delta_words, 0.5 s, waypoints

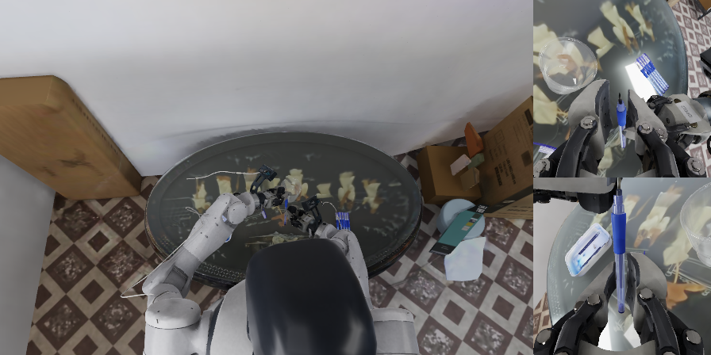R 102 1226 410, -76 27 59, 64 51 58, 8. L 92 1168 459, 80 46 39, 60 -51 -62, 14. Camera 1379, 2 91 41, 100 -2 0

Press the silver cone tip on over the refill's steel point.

R right 0 tipaway 0 close 8 L left 64 down 3 near 17 tipaway 6 cw 9 tipleft 13 open 1
